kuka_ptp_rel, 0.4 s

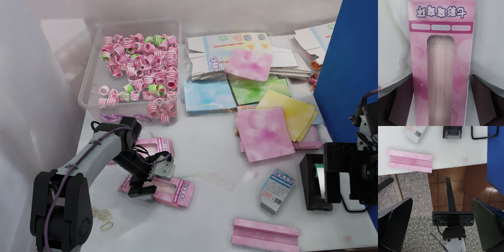R joints 13 86 110 -87 6 12, 274 -258 303, 47 0 -88, -2 -100 -1, 87. L joints -8 135 109 -68 38 97, 423 174 21, -15 -60 -79, -97 23 0, 81. Camera 6 -7 855, 61 9 -79, 5 -100 -7

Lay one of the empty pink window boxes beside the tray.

L: PTP_REL {A1 -2.91, A2 -8.67, A3 -4.74, A4 8.72, A5 -0.96, A6 -21.25}
L: GRIP(74.2)
